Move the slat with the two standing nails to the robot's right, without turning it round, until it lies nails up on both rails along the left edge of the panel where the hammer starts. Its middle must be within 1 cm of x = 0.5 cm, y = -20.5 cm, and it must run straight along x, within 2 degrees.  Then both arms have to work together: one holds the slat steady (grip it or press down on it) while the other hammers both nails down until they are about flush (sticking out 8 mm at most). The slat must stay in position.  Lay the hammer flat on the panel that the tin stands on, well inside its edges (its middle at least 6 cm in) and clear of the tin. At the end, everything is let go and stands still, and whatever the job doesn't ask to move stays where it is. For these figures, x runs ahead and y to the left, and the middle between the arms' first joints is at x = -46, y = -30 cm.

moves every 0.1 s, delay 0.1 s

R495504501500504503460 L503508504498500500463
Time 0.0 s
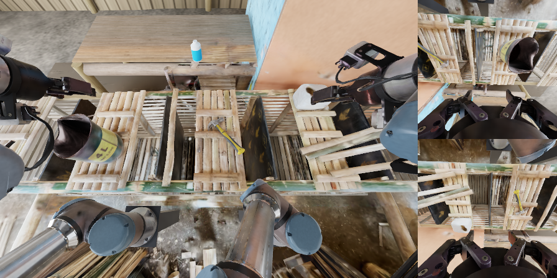C566 R587592320500589546400500499087 L405586322500586551400502497088

R490508503499509506460 L507515509497500500463
R478519506498520513460 L516535521492500500463
R468529509497530518490 L524553531489501500490
R459537511496539523465 L531568540485501500472
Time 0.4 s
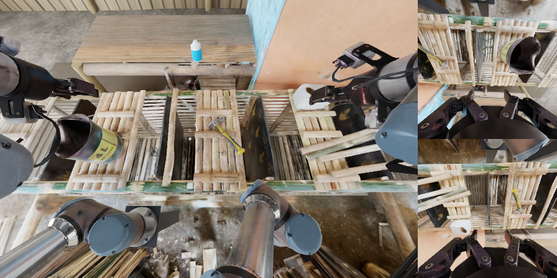C566 R584594321499589545401494509056 L407591325500588548400502497063

R452543513495544527482 L535578546483501500488
R448546513494548528491 L538584549482501500500
R446548514494550529491 L539587550481501500500
R445549514493551529500 L539589551481501500500
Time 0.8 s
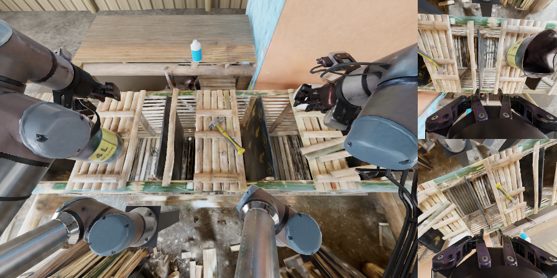C566 R573604324495590543415474545037 L416609336500594535400501498051

R445549514492552529500 L540590551481501500500
R444549514491552528500 L540590551481501500500
R444550514490553528500 L540589551481501500500
R443550514489553528500 L540590549482500500500
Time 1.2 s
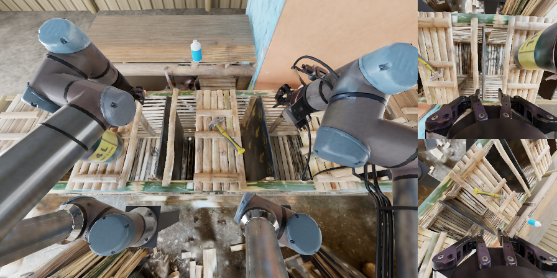C566 R559616327491591540450461577038 L425631348500598519400501498051

R443551514489554527500 L539591548483500500500
R442551514488555527500 L539594543485500500500
R442551514488555526500 L538597538488500500500
R441552514487556526500 L534593530491501500500
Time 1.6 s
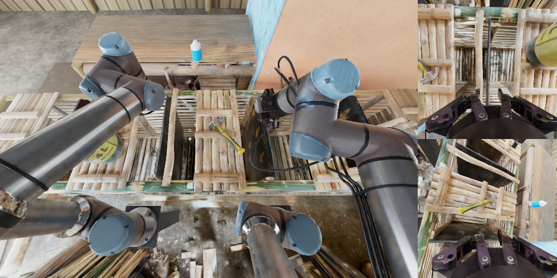C566 R546628331487592536499463593038 L434653359500600505400500498051

R441552515487557525500 L530587523494501500500
R440554515486557524500 L523570516496500500500
R440555515486558524500 L518555511
R441563518486554522500 L511536506
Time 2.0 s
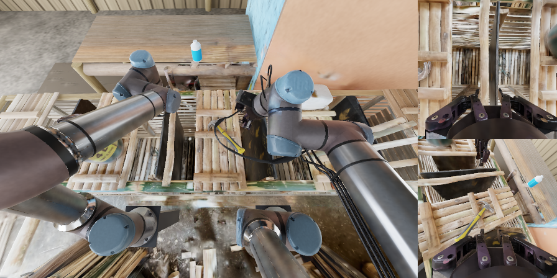C566 R532641335484593533548478585038 L441672365500600500400500498051

R442572520487551521500 L507522503
R451576522489539516500 L504512501
R460578522492528511500 L503506500
R471566518495517507500 L502504500
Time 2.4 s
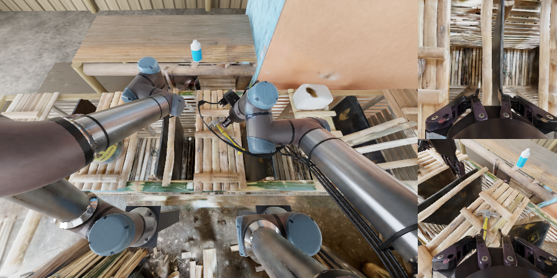C566 R519658341481593530579496561038 L443677366500600500400500498051

R481553514497510503500 L501502500
R488535509499505502500
R493521505
R496512503
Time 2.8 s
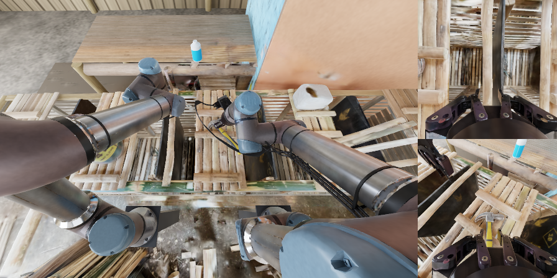C566 R515669344481594530584500554038 L443678366500600500400500498051

R498506501
R499503500
hold
hold
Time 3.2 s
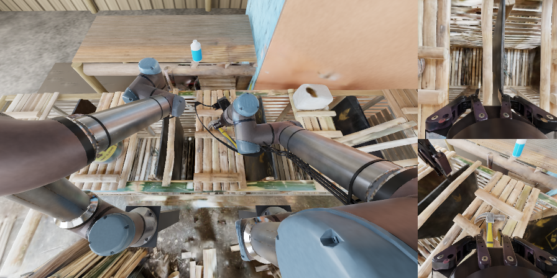C566 R514671344481593530584500554038 L443678366500600500400500498051

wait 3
R498506502 L501507500
R497513505 L501515500
R494525509 L502525500
R492536512 L503533500
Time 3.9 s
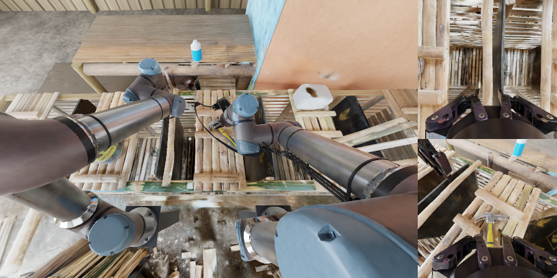C566 R514673345481593530584500554038 L443680366500600500400500498051

R492536512 L503533500
R492534512 L502532500
R494530510 L502527500
R494527509 L501524500
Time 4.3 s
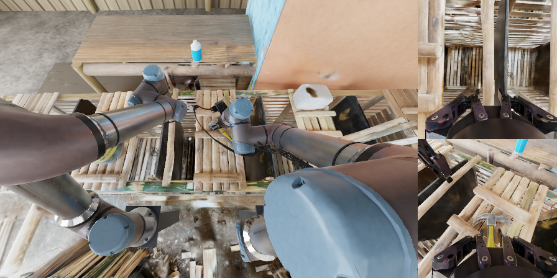C566 R512681347481594530584500554038 L444687366500600500400500498051

R495523508 L501517500
R496521508 L500511500
R497514506 L500506500
R499508504 L500502500
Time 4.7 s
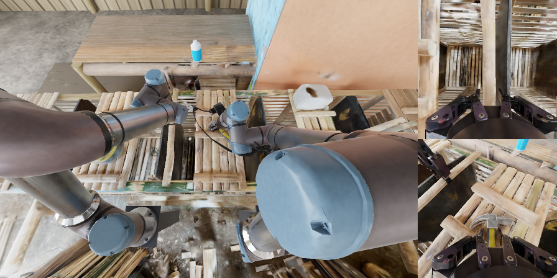C566 R510687349481594530584500554038 L444691366500600500400500498051

R499504503500501499462 L500500500500501500460
R500501502500501499462 L500500500500501500460
R500500502500501499462 L500499500500501500460
R500499501
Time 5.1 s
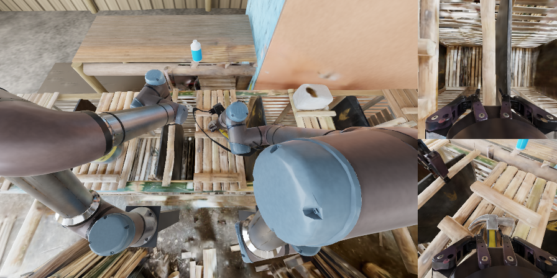C566 R510688350481594530585500553028 L444691366500600500400500499041

R500499500500500500471 L500499500500500500460
R500499501500500500471 L500498500501500500466
R500493501500500500471 L501494500501500500466
R500488502 L502490500501500500466
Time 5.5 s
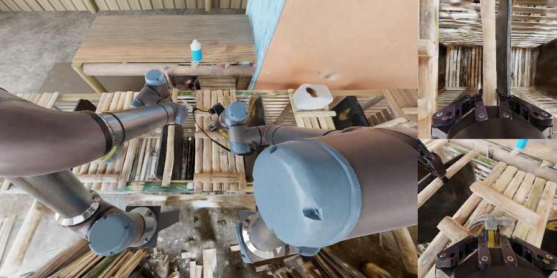C566 R510688350482594530585500553028 L444691365500600500400500499035

R500479501 L514489498
R500471501 L525489496
R500463499 L538492494
R500457496 L549494494
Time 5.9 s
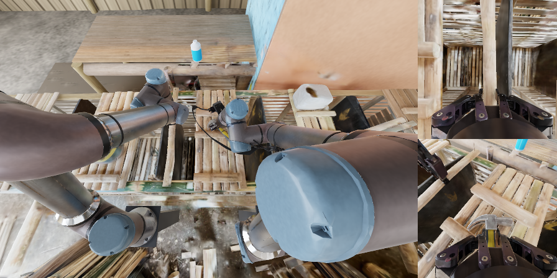C566 R510683350482594529585500553028 L447688365500600500400500499035

R500460495 L555496493
R500466495 L559497492
R500476497 L555498492
R500485498 L550499492
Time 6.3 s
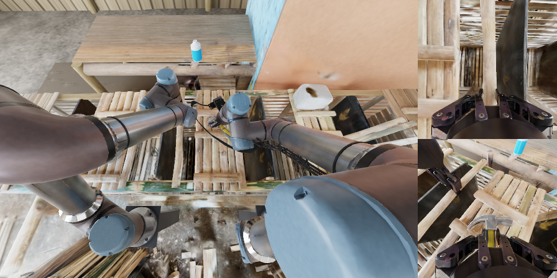C566 R510674348482594529585500553028 L461687363500600500400500499035

R500491499 L539500494499501500490
R500494500 L530501495
R500496501 L520501497
R500497501 L512501498
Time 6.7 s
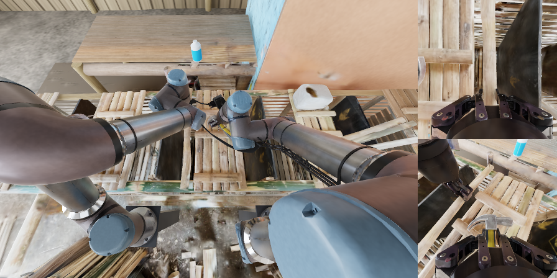C566 R510672348482594529585500553028 L469687361500600500400500500035

R500498501 L507501499
L504501500
L502501500
hold
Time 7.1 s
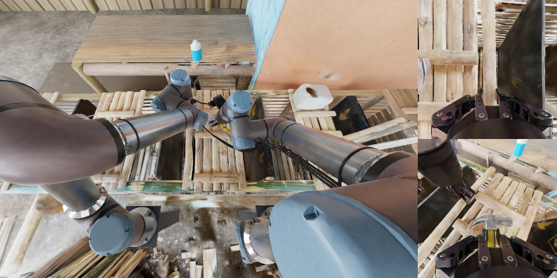C566 R510672348482594530585500553028 L471687361500600500400500500035

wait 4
R499498493496498502490 L500501500
R499495487492497503490 L500503500
R497488468483493507490 L501504500
R495480453475490511490 L501505501
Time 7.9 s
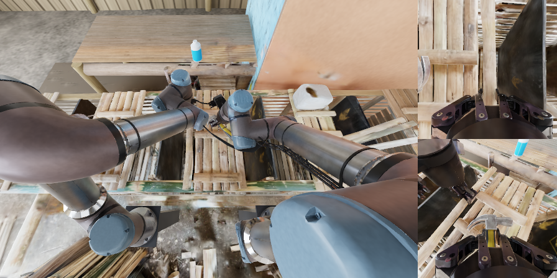C566 R510671346479594526584503555028 L471687361500600500400500500035

R493472435467488518490 L502505500
R491466422461487523490 L502506500
R489460413459490531490 L502505500
R487456407459493536490 L502505500
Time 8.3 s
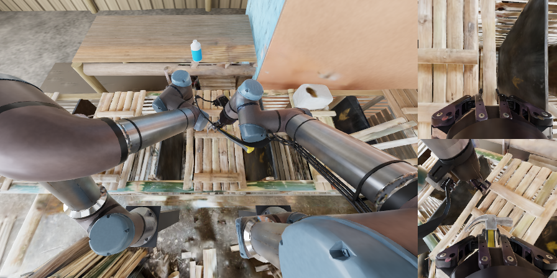C566 R508665330464593496575531558028 L472689361500600500400500500035

R484455404461498540490 L502505500
R480455404464503543490 L502505499
R470464406468508539490 L501505499
R460472408472512534490 L501504499
